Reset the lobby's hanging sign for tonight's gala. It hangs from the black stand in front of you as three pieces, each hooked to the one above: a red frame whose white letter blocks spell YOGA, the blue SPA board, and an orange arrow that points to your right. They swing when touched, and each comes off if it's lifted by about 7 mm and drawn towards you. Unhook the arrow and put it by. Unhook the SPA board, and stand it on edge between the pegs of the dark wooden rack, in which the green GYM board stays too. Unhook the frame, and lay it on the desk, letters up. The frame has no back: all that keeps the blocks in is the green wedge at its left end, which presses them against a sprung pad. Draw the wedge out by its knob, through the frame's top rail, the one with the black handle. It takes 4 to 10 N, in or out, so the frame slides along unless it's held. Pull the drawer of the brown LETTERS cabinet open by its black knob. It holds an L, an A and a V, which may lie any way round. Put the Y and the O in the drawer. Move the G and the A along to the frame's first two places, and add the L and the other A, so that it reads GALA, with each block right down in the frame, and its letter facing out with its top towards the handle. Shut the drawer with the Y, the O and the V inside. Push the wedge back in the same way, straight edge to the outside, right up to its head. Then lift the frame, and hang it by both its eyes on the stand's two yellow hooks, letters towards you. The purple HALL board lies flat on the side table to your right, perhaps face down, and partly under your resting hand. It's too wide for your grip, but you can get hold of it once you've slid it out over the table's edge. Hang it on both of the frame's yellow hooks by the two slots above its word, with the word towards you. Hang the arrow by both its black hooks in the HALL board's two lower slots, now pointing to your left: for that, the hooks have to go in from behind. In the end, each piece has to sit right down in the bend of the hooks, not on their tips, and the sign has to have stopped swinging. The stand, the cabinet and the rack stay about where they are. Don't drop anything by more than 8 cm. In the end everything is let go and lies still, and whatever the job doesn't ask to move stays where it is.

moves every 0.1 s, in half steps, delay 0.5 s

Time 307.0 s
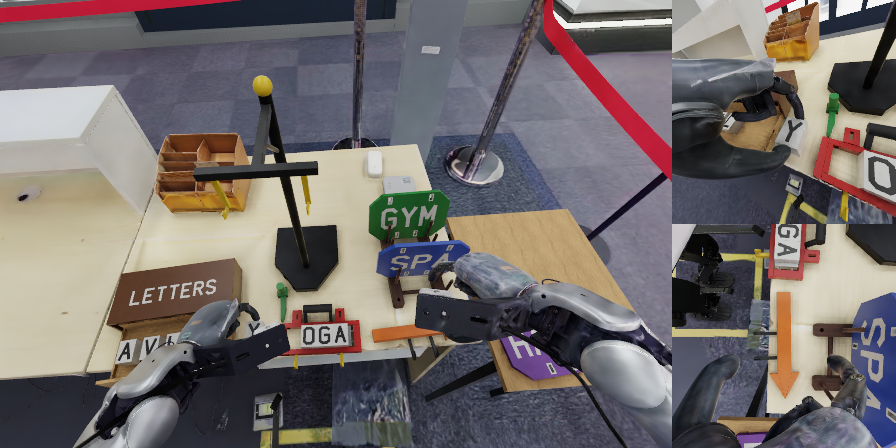C555 R539618294468595498489498599076e605591223 L456644288537593505516499401034e414605202

L470500498
L470500498500498500490
L470500498
L472500499
L469500499500498500490
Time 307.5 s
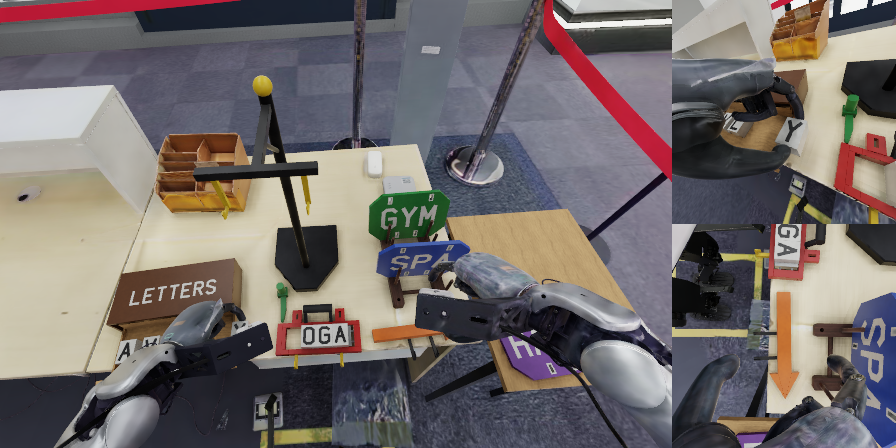C555 R539618294468595498489498599076e605591223 L449644288537593505518498402034e411605201

L476500498
L479500498
L475500499
L469500499500498500490
L472502499
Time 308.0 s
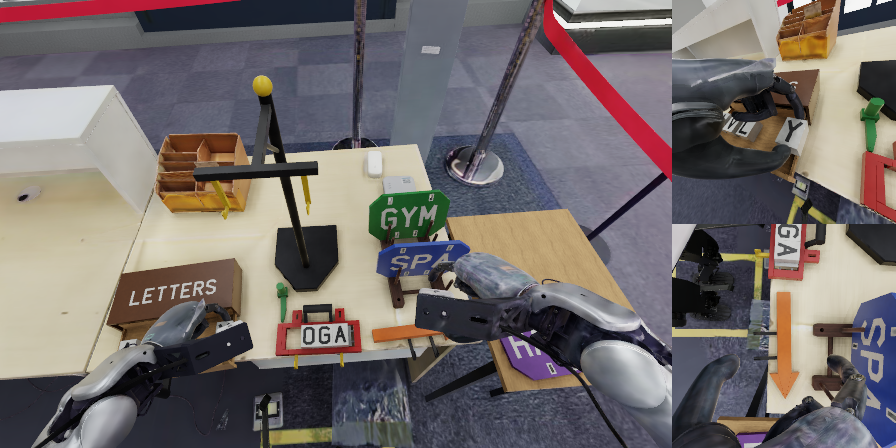C555 R539618294468595498489498599076e605591223 L441644288537593505519498402034e406604200

L476502498
L479502498499498501490
L479502498
L483500499
L483500499
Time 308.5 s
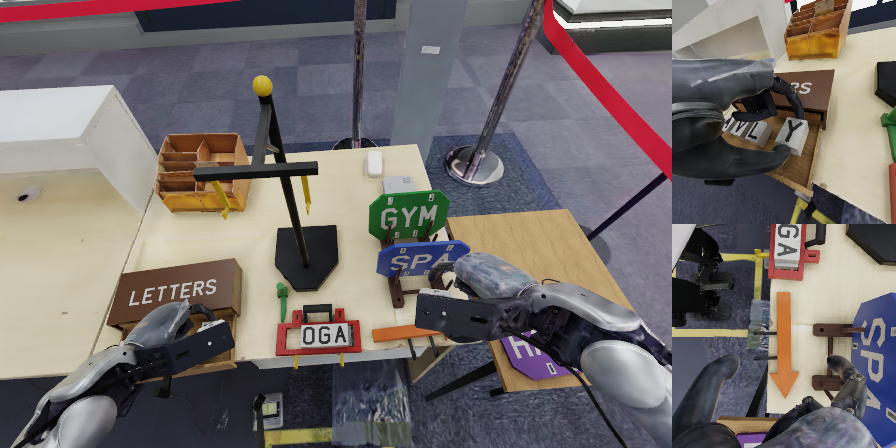C555 R539618294468595498489498599076e605591223 L435644287538593506521498402034e403603199

L487500498
L490506498
L494510500
L497512500
L497510500
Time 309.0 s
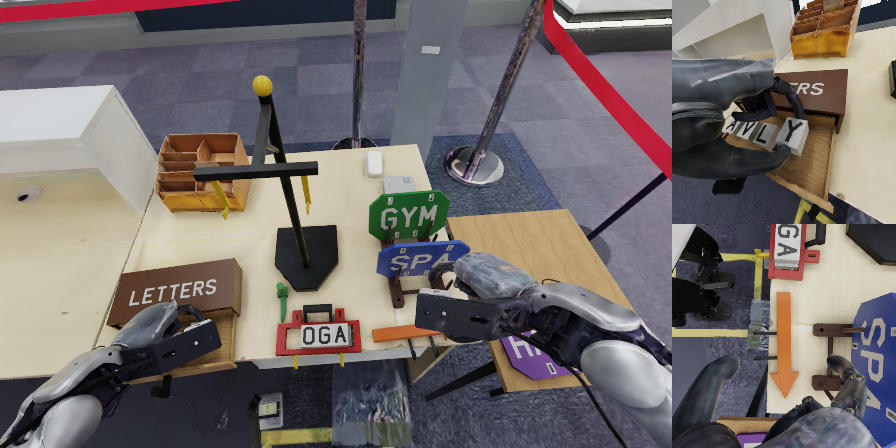C555 R539618294468595498489498599076e605591223 L430644287537593506522497402034e400603198

L497508500
L497508500
L499510501
L499510501
L497508503500498500490
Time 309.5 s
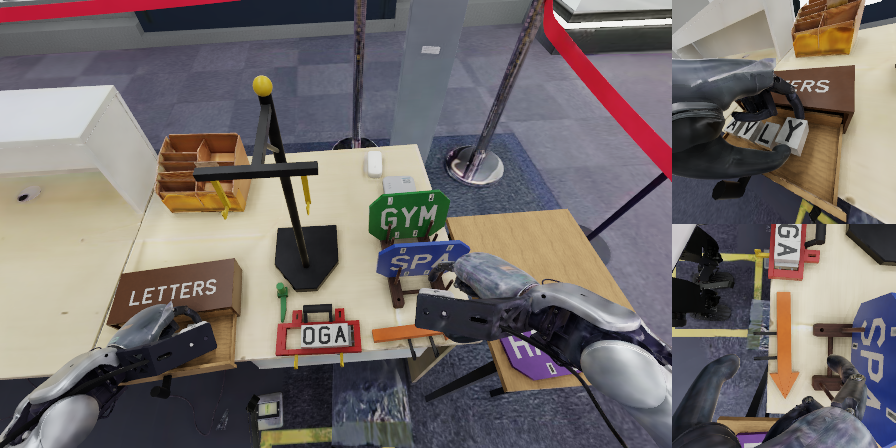C555 R539618294468595498489498599076e605591223 L428645287537593505522497402033e399602198

L497508503
L500504503
L503504503
L503506503
L504504502
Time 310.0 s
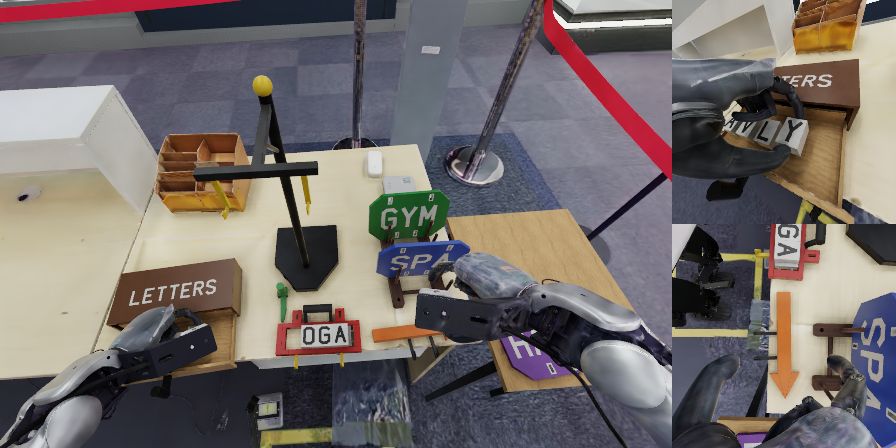C555 R539618294468595498489498599076e605591223 L427648287537593505522497403033e399602198

L504500502501500499517
L503498503501502499517
L504500502500502500513
hold
hold
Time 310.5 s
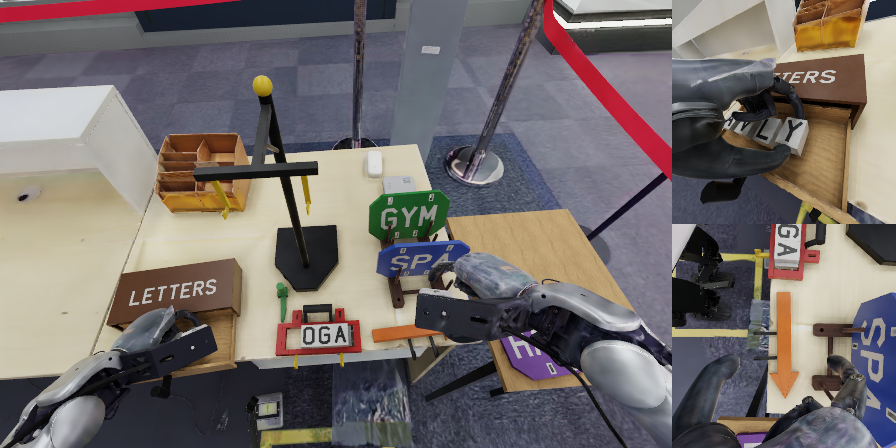C555 R539618294468595498489498599076e605591223 L426650286537593505523497403033e399602198

hold
hold
hold
hold
hold
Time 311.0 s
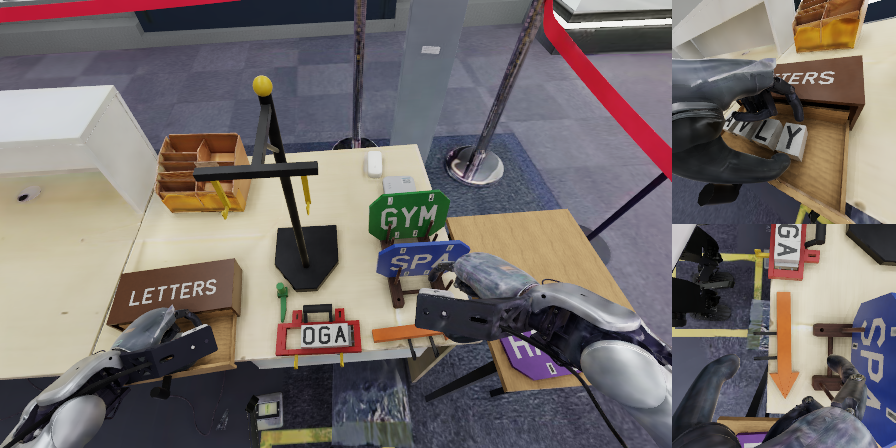C555 R539618294468595498489498599076e605591223 L427649287537593506522497403046e399602198

hold
L503490500
L506478500
L508470503
L507470502
L515482502
L524494502
L530498502
L528496504
L530494505504502499500
L530494505
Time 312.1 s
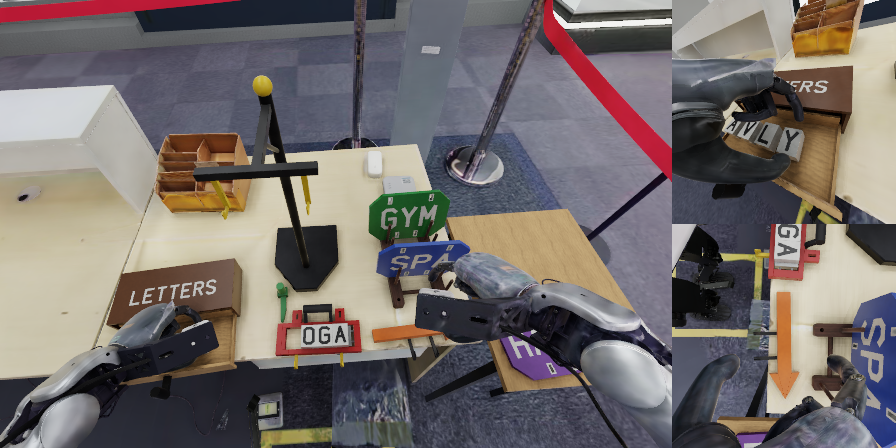C555 R539618294468595498489498599076e605591223 L429645287537593505522496403046e400603198

L525494507
L525496507
L527498505
L530498505501502499500
L528496507
